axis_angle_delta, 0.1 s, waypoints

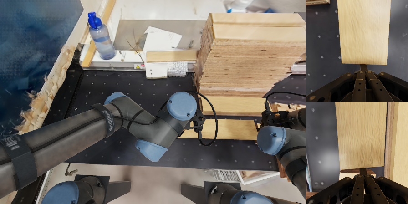R 299 -464 121, 16 5 -99, 99 0 16, 0. L 295 -70 121, 15 -4 -99, -99 -1 -15, 0. Camera 78 4 742, 48 4 -87, 5 -100 -1

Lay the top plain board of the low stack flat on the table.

right position: -1.1 1.5 -1.2; rotation: -0.18 0.88 0.45 0.9; gripper: 0.0
left position: -1.2 1.0 -1.2; rotation: -0.93 -0.26 -0.26 0.6
